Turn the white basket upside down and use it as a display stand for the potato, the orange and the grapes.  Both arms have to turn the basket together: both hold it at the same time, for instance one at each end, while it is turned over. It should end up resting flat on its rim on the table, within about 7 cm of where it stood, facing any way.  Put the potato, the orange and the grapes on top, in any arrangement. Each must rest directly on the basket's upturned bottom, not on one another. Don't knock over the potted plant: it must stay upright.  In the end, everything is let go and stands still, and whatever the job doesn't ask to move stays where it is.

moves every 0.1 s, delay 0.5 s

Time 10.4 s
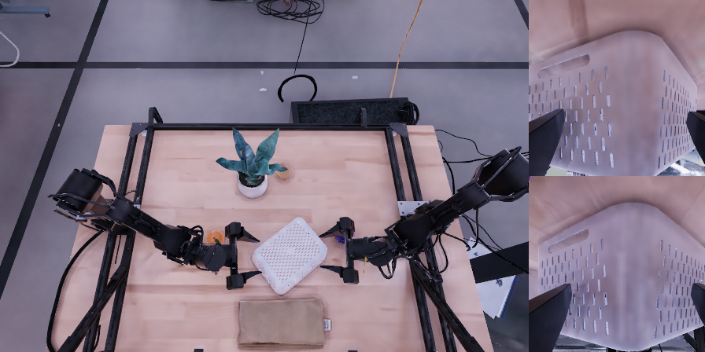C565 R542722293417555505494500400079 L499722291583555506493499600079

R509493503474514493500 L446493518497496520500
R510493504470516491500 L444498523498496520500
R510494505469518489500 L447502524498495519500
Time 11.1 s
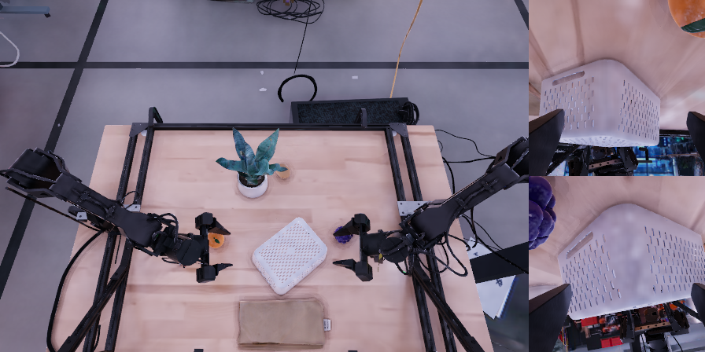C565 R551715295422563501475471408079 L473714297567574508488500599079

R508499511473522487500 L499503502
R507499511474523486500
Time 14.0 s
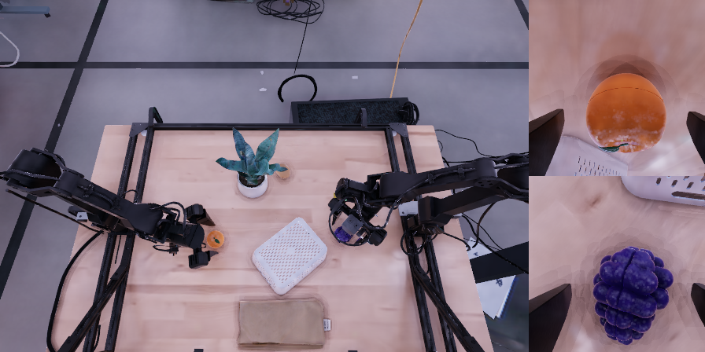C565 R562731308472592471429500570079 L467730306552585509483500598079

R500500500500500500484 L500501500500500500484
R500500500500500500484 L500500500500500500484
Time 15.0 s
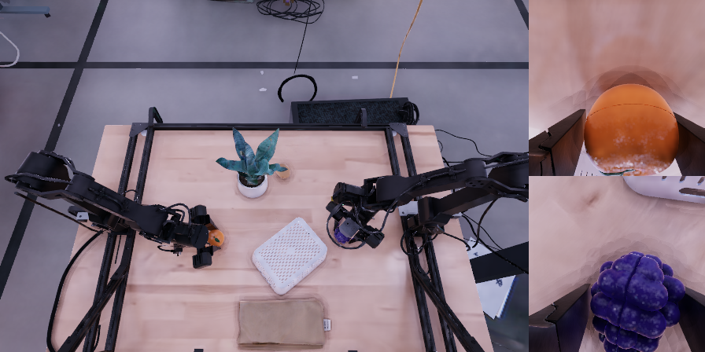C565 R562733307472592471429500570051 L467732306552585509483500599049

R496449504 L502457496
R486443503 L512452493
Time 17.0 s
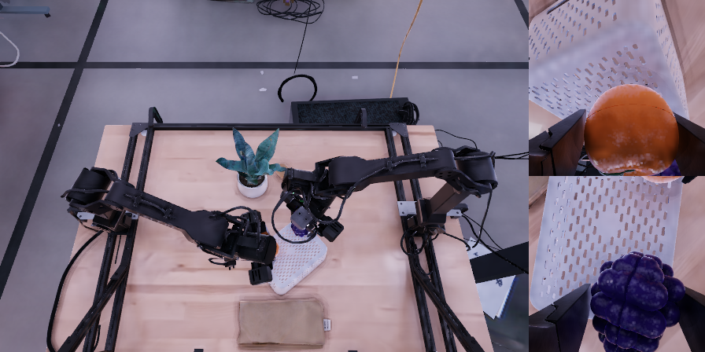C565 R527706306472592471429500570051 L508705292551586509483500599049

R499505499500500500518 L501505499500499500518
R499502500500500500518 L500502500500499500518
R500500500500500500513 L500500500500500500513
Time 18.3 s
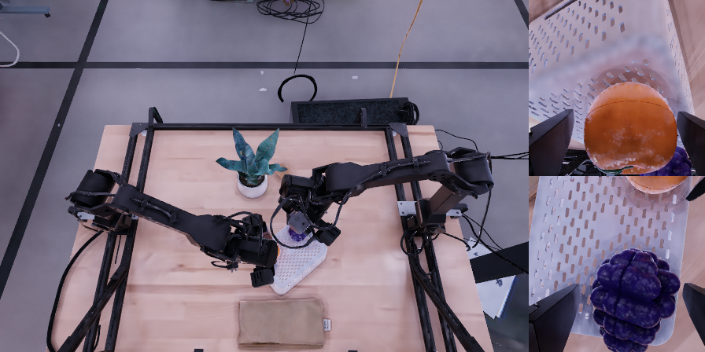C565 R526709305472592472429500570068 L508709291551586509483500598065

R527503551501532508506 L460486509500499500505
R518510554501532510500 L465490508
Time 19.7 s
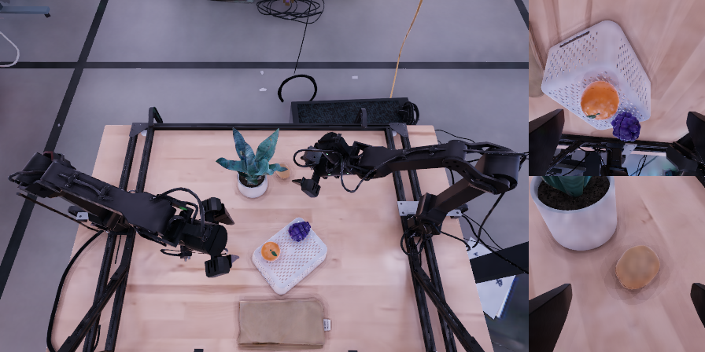C565 R528715356434569529539499592078 L484689295551585509483500598079

R494508505
R488516509
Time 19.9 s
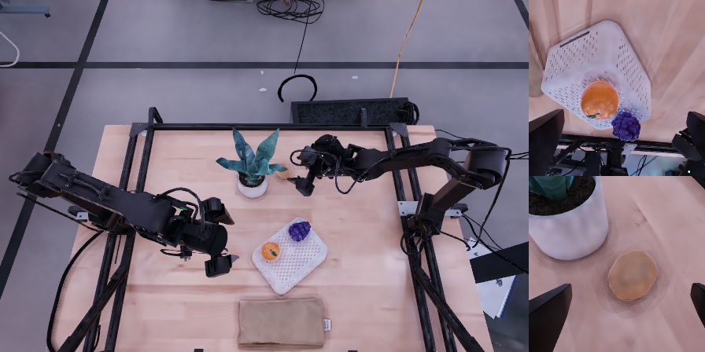C565 R525719358433568531542500591078 L484689295551585509483500598079

R484521511
R484524511
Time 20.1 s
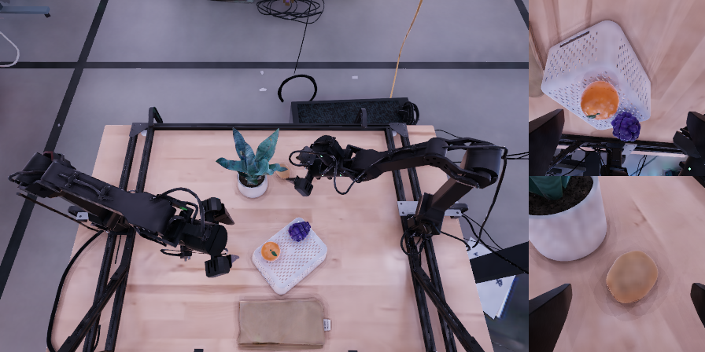C565 R525719358433568531542500591078 L484689295551585509483500598079

R487521508
R490517506
R493511503
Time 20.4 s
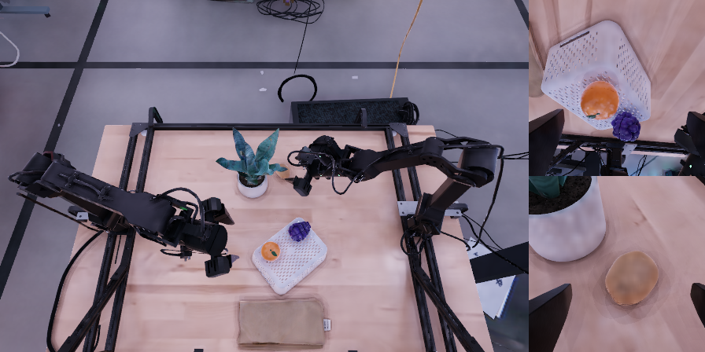C565 R523722360434568532543500590078 L484689295551585509483500598079

R495508502
R497504501500500500492
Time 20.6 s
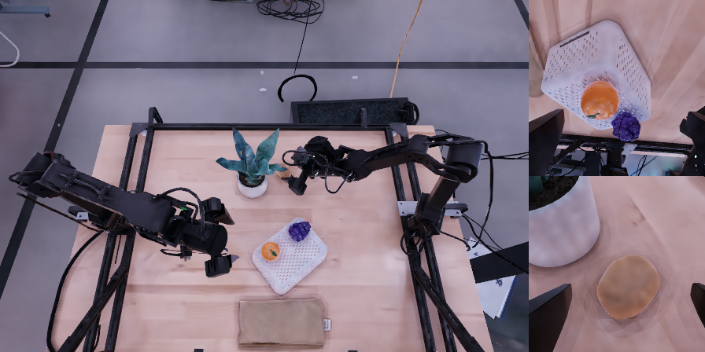C565 R520727362434568531543500590078 L484689295551585509483500598079

R498503500500500500492
R499501500500500500484
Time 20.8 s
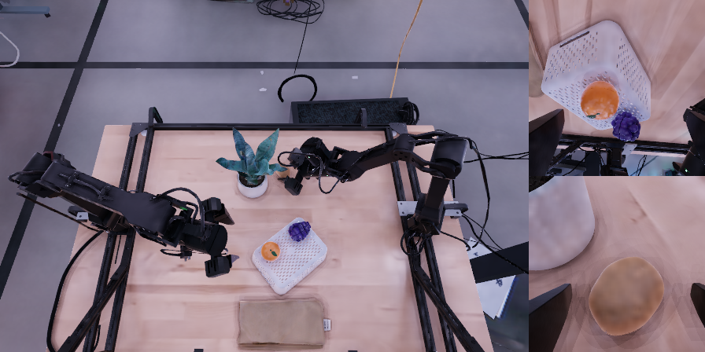C565 R518731364434568531543500590078 L484689295551585509483500598079

R500501500500500500484
R500500500500500500484
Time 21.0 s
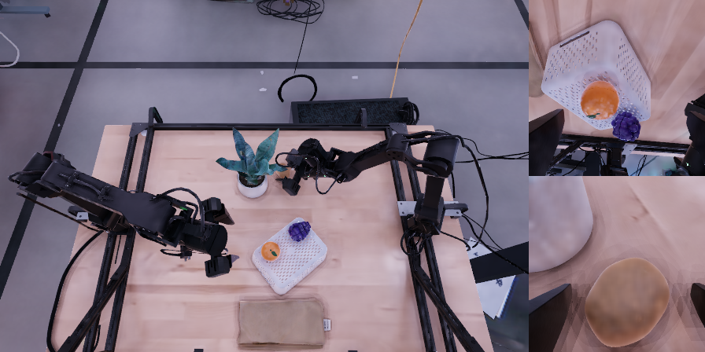C565 R517733364434568531543500590078 L484689295551585509483500598079

R500500500500500500484
R500500500500500500484
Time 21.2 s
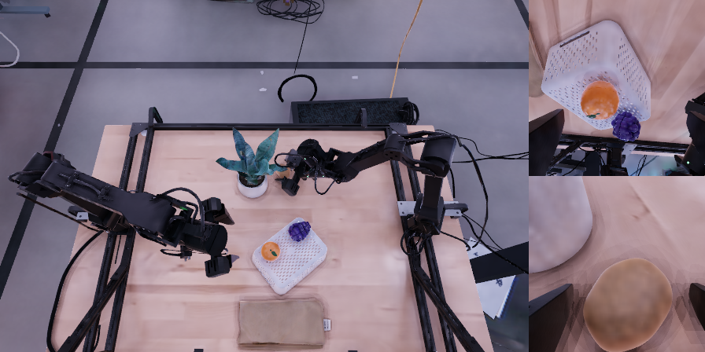C565 R517733364434568531543500590072 L484689295551585509483500598079

R500500500500500500484
R500500500500500500492
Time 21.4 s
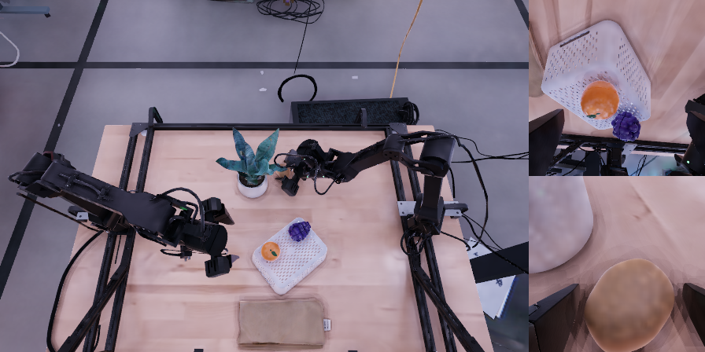C565 R517733364434568531543500590060 L484689295551585509483500598079

R500500500500500500492
R500501500500500500492
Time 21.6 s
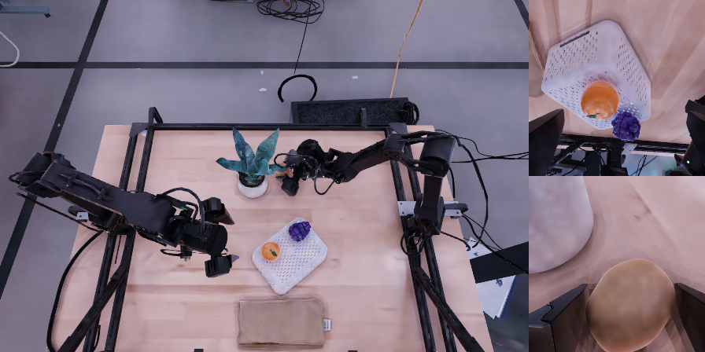C565 R517733364434568531543500590052 L484689295551585509483500598079

hold
hold
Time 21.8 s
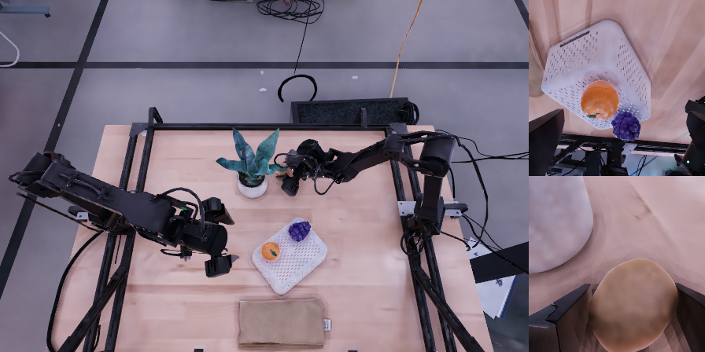C565 R517733364434568531543500590051 L484689295551585509483500598079

hold
hold
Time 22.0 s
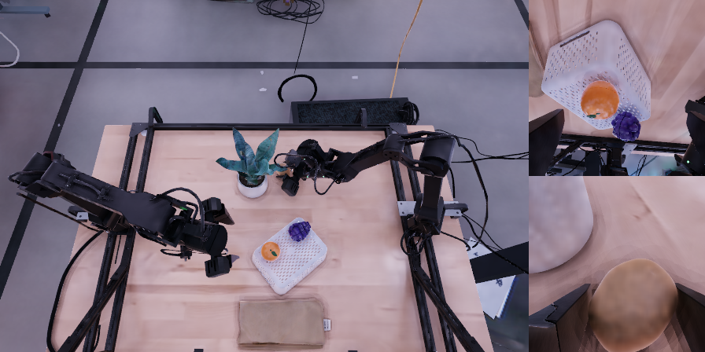C565 R517733364434568531543500590051 L485689295551585509483500598079

R506482497
R511464494
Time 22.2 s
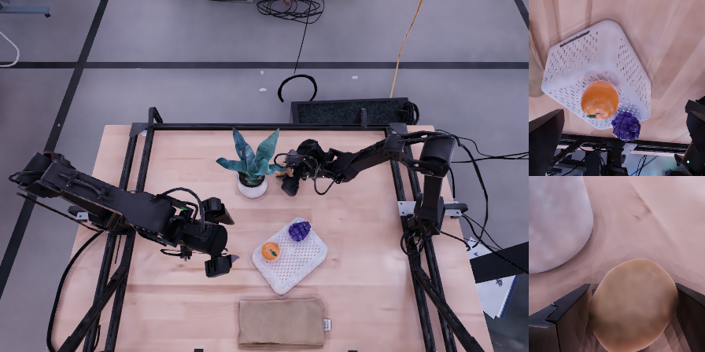C565 R516733364433568531543500590051 L485689295551585509483500598079

R520452488500502500490
R527449484500504500490
R534452478500506500490
R537456474499507499490
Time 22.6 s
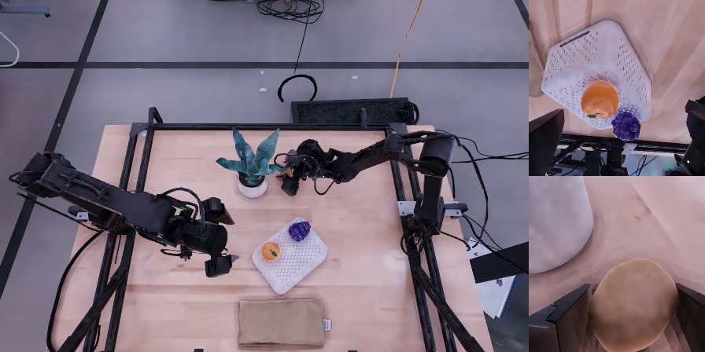C565 R517731364434568531543500590051 L485689295551585509483500598079

R534464463499507500490
R531470456499506500490
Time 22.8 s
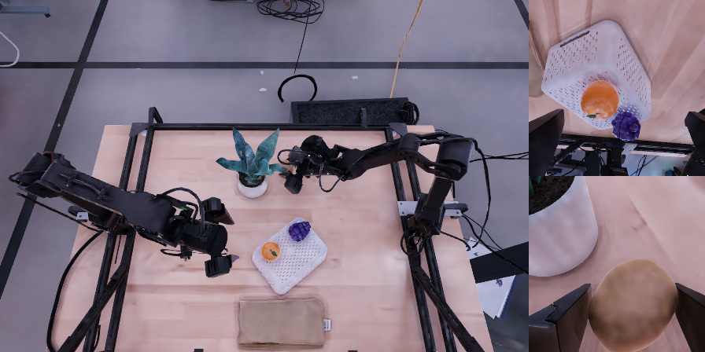C565 R520721362433568532543500590051 L485689295551585509483500598079

R521482447499506500490
R513491442499507500490
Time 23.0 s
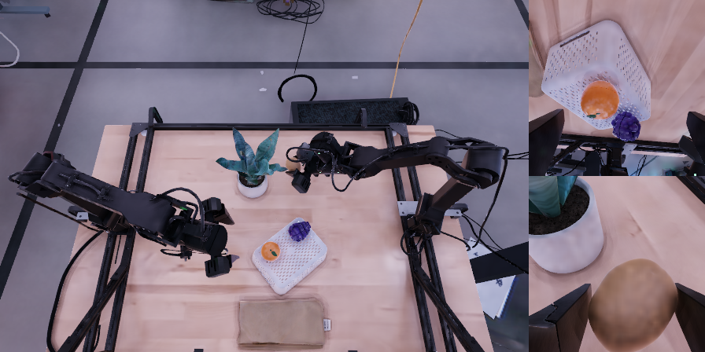C565 R527711358435568534547500588051 L485689295551585509483500598079

R506497437500507500490
R504498438500507500490
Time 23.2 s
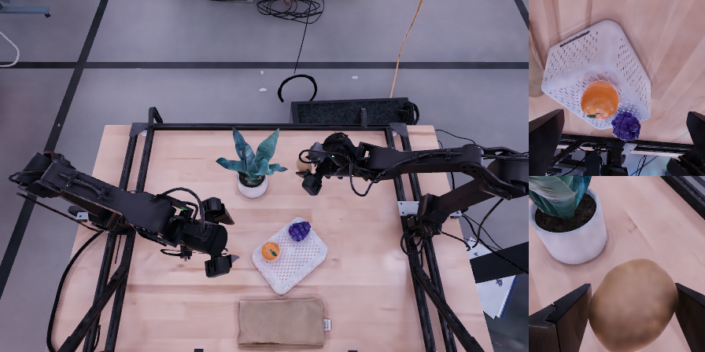C565 R534703351437568537551500586051 L485689295551585509483500598079

R502499438500507500490
R501499438499507500490
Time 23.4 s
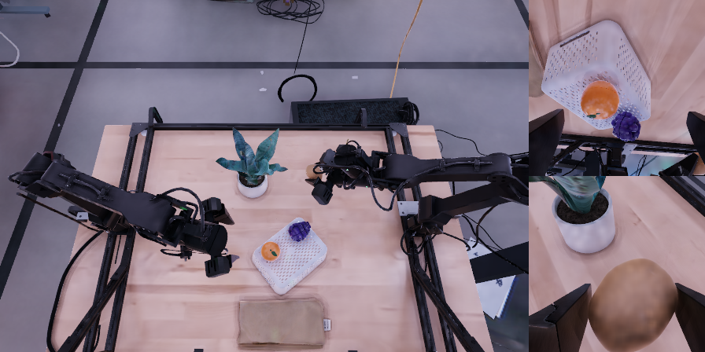C565 R539699340439568539554500584051 L485689295551585509483500598079

R489499440500506501490
R477499444500506501490
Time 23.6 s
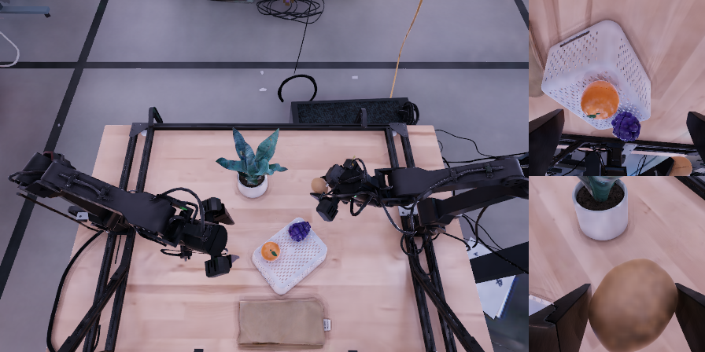C565 R540698328440568543558500581051 L485689295551585509483500598079

R464504457500506500490
R457508468500506500490
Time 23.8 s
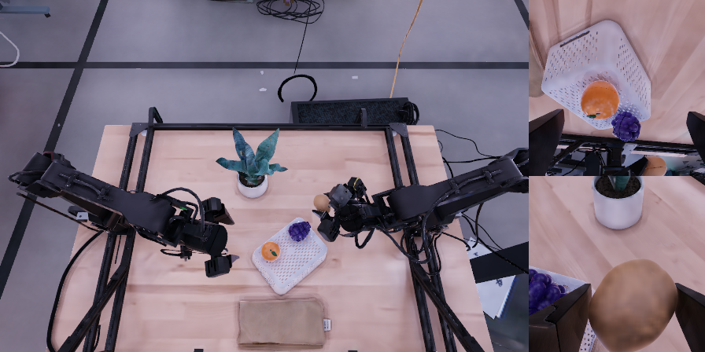C565 R540698315442568546562499579051 L485689295551585509483500598079

R470517484500504500490
R487524493
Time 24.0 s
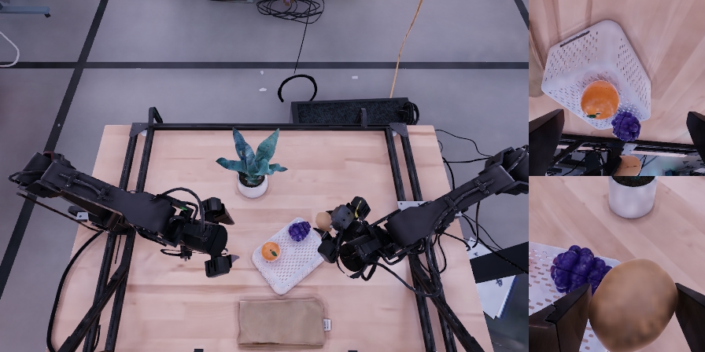C565 R539697306444568547564500577051 L485689295551585509483500598079

R497517499
R499506499
